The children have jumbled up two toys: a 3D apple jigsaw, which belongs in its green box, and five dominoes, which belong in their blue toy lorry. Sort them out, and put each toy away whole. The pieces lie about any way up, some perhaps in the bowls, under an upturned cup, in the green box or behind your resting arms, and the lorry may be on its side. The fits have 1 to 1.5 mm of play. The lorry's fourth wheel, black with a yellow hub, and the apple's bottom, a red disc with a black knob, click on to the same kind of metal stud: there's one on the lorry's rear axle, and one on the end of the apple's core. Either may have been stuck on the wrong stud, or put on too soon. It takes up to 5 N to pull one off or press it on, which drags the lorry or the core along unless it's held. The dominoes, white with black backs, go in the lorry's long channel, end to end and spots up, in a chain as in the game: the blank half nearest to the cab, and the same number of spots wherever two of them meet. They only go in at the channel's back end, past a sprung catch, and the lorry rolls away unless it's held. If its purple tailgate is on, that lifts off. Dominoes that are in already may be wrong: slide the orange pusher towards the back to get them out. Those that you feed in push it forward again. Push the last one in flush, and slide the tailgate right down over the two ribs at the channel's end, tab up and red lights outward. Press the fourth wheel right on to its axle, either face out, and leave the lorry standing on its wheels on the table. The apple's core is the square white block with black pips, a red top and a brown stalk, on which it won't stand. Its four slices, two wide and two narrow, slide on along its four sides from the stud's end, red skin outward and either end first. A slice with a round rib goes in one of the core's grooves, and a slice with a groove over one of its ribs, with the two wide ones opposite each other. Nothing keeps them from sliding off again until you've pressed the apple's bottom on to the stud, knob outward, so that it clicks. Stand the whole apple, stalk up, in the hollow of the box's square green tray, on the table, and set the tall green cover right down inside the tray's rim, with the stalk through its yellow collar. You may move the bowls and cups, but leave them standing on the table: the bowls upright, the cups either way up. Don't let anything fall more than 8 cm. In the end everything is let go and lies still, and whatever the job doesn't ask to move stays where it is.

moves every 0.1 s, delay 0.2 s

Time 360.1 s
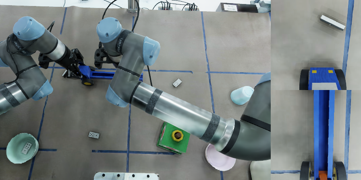C570 R490688337515599499504500600014 L440688339534594498502502600047

R515501501
R514501501
R513501501
R513500501
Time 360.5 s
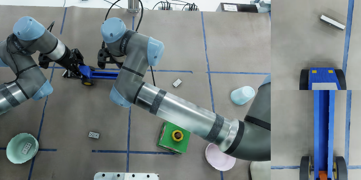C570 R493688337515599499504500600014 L440688339534594498502502600047

R512500501
R511500501
R510500501
R509500501
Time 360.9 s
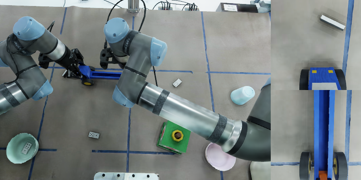C570 R495688337515599499504500600014 L440688339534594498502502600047

R509501501
R508501501
R508501501
R508500501
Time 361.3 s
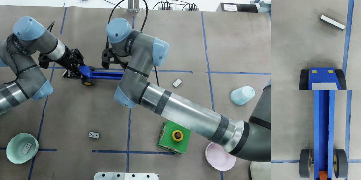C570 R496688337515599499504500600014 L440688339534594498502502600047

R508500501
R508500501
R508500501
R507500501
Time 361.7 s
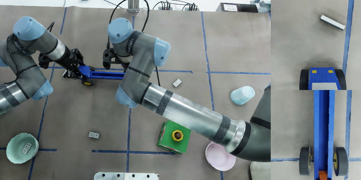C570 R498688337515599499504500600014 L440688339534594498502502600047

R507500501
R507501501
R507501501
R506501501
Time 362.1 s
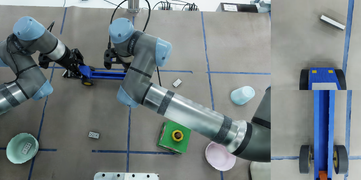C570 R498688337515599499504500600014 L440688339534594498502502600047

R505500501
R504500501
R504500501
R504500501
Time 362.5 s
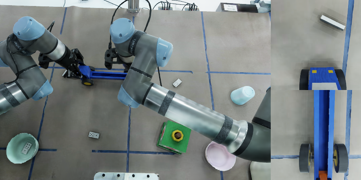C570 R499688337515599499504500600014 L440688339534594498502502600047

R503500501
R502500501
hold
hold
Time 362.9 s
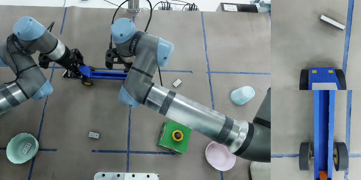C570 R500688337515599499504500600014 L440688339534594498502502600047

hold
hold
R499500500500500500514
R499500500500500500512
R499500500500500500512
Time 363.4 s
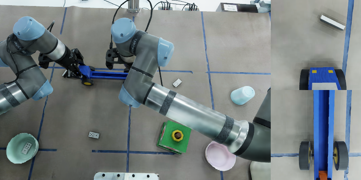C570 R500688337515599499504500600014 L440688340534594498502502600047

R499500500500500500512
R499500500500500500508
hold
hold
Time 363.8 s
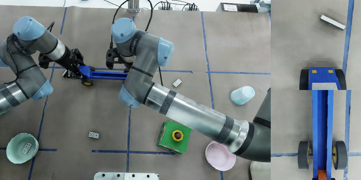C570 R500688337515599499504500600026 L440688339534594497502502600047

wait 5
R498486499
R496472499
R502467499500500503511
R509466501500500505511
R515474502501500506511
R518484501500500506511
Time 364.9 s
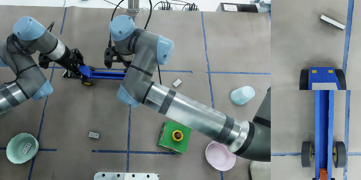C570 R499683337515599499504500600026 L440688339534594498502502600047

R518491501500500506500
R516495501500500505500
R514497502500500504500
R513497502501500504500
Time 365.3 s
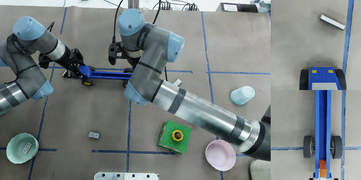C570 R503679337510600499504500600037 L440688339534594498502502600047

R512498502501500503500
R511498502501500503500
R510498502
R509499501500500503500
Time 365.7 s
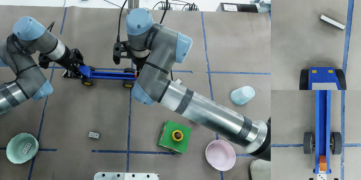C570 R505678337506600500504500600037 L440688339534594498502502600047

R509499501
R508499501
R508499502
R507499502500500502500
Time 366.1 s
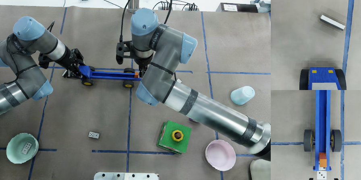C570 R507678336504600500504500600037 L440688339534594498502502600047

R507499502
R506499502
R506499502
R506498502500500502500
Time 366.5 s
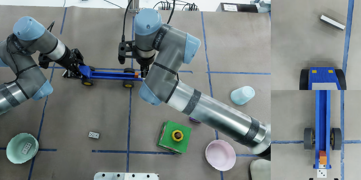C570 R508678336503600500504500600037 L440688339534594498502502600047

R506498501
R507498501
R507499501
R507499502500501501500
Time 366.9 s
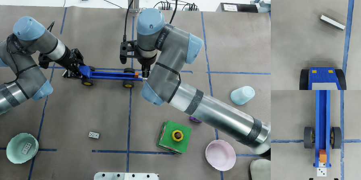C570 R509678336502600500504500600037 L440688339534594498502502600047

R506499502
R504499502
R503499502
R503499502
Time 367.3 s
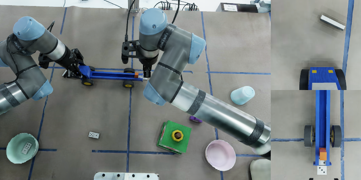C570 R510678336501600500504500600037 L440688339534594498502502600047

R503499502
R502499501
hold
hold
hold
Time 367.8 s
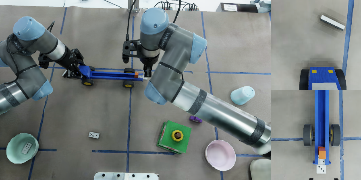C570 R511678337501600500504500600037 L440688339534594498502502600047

hold
R500506500
R500512499
R499517499
R499521499
R499521497
R499520498
